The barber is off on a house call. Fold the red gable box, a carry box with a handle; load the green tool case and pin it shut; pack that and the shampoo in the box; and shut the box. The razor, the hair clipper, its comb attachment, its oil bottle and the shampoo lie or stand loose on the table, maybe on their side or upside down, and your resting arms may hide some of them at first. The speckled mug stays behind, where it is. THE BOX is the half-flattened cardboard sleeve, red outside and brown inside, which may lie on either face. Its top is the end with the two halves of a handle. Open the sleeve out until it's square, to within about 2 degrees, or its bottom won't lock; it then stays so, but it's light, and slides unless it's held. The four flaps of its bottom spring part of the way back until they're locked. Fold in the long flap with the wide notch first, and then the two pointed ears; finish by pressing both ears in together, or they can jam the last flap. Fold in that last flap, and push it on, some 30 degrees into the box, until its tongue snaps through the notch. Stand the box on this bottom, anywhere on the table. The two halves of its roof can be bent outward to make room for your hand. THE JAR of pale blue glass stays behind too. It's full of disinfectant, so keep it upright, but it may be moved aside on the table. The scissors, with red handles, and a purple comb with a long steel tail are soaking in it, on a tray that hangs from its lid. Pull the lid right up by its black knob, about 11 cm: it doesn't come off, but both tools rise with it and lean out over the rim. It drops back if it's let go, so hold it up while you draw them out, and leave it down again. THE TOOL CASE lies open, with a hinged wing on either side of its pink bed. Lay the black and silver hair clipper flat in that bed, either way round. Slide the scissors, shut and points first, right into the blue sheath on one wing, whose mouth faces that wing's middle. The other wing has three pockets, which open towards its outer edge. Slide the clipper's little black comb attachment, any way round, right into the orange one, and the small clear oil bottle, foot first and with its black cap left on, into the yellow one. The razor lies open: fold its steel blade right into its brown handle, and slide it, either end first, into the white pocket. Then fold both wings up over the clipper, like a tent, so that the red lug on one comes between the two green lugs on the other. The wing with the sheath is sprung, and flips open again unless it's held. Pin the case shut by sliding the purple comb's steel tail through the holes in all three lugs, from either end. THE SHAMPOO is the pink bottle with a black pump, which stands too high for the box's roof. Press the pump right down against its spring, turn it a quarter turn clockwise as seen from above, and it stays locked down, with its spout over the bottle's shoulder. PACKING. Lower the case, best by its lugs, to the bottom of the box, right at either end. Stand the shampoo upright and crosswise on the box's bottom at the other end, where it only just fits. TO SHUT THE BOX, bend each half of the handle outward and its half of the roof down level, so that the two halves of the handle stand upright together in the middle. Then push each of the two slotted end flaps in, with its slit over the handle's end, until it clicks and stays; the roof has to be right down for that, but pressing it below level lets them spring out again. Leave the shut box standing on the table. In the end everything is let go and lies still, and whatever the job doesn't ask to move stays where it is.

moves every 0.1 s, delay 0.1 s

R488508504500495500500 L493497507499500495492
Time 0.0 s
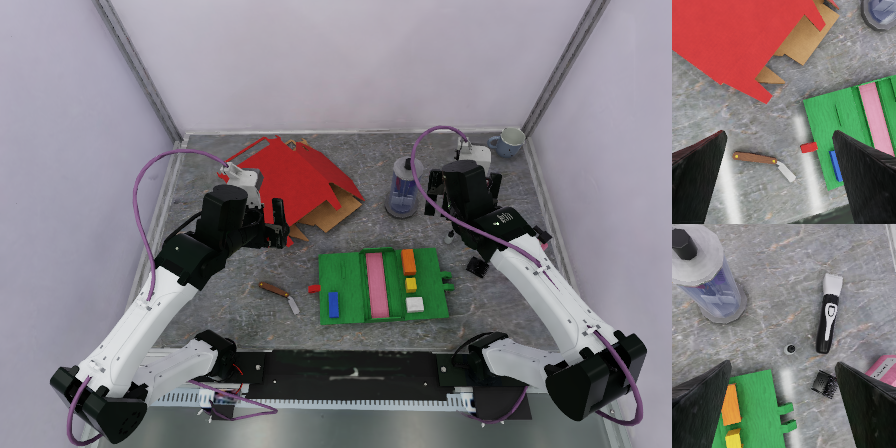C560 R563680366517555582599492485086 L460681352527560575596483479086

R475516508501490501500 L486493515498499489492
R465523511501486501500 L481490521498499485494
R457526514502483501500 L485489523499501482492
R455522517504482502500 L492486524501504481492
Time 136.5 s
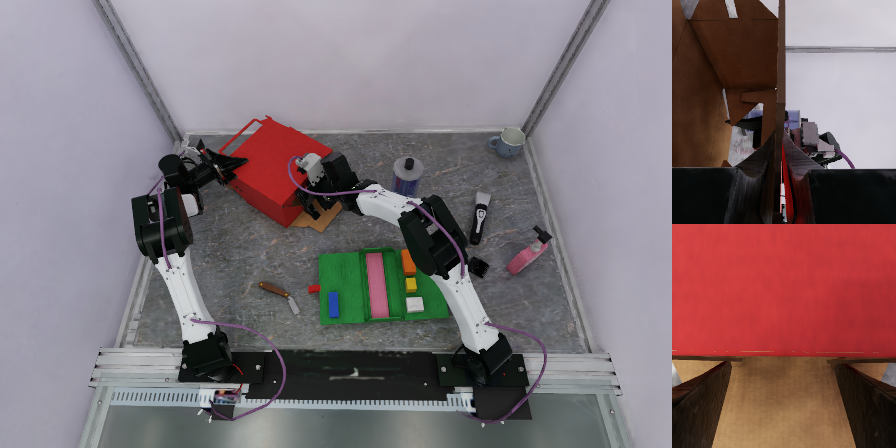C560 R477733403435559547558498582086 L432709422575502567501400502002

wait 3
R500499500
R501499499
R502498499
R502498499
R503498498
R504498498
R504498497
R504498497
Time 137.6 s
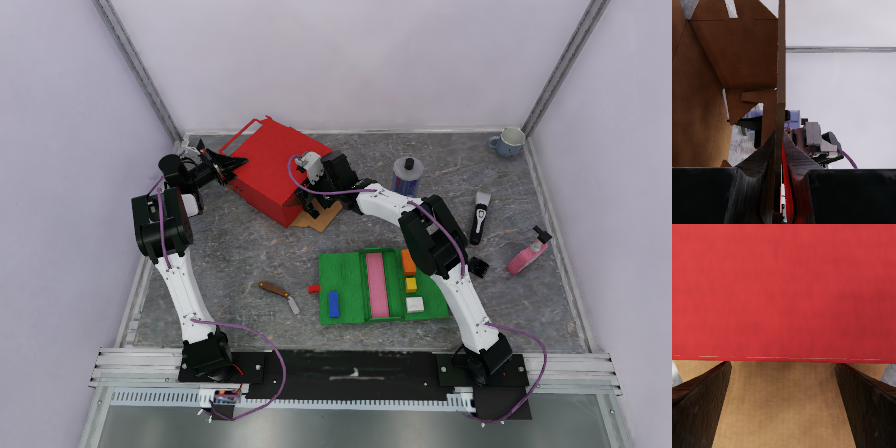C560 R476733403434559547557498582086 L432709422575502567501400501002

R504498497
R504498497
R505498497
R504498497
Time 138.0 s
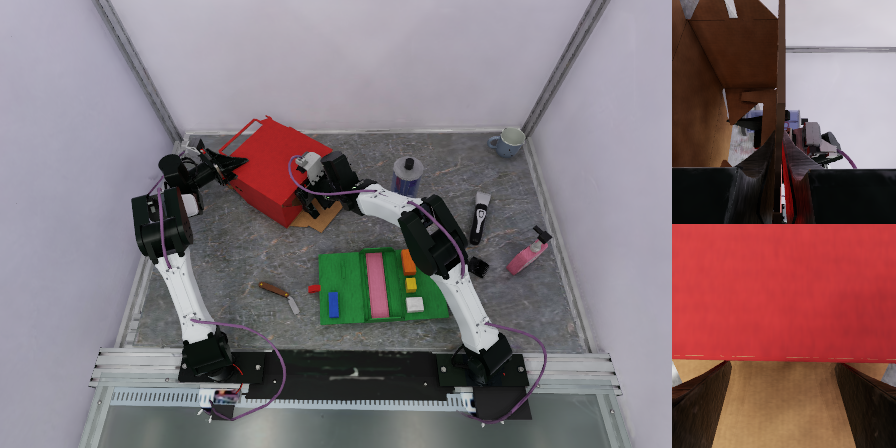C560 R476734403434558547557498582086 L432709422575502567501400501002

R504496498
R503493499
R502492500
R502492500
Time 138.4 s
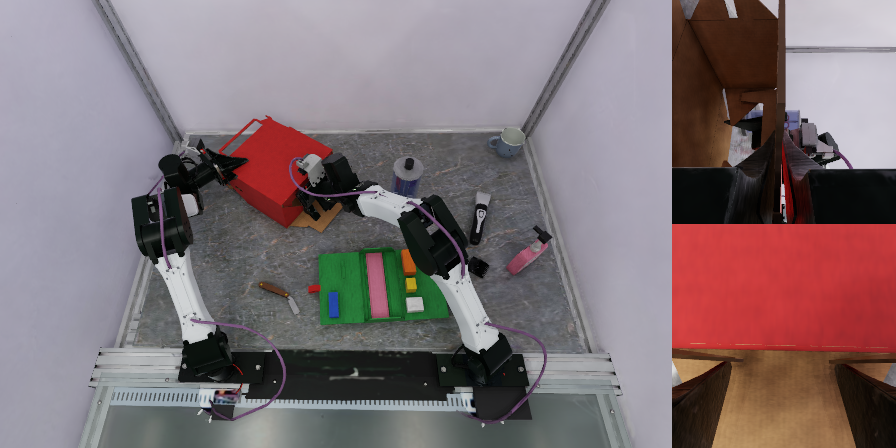C560 R477734402434559547557499582086 L432709422575502567501400501002

R501494500
R501497500
hold
hold
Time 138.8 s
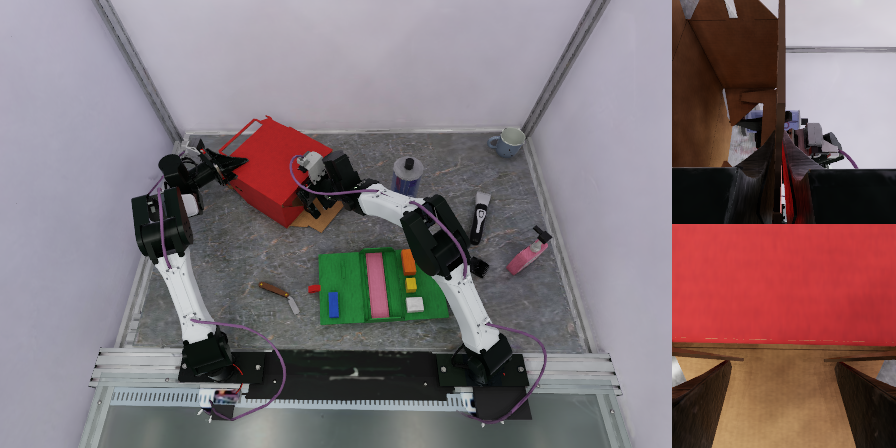C560 R477732403434558548558498582086 L432709422575502567501400501002

R500502500
R500502500
R500502500
R500502500
R500502500
R500502500
R500502500
hold
hold
R500502500
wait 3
R502501499501500501500
R503500498
R505500497
R505497496
R505492497
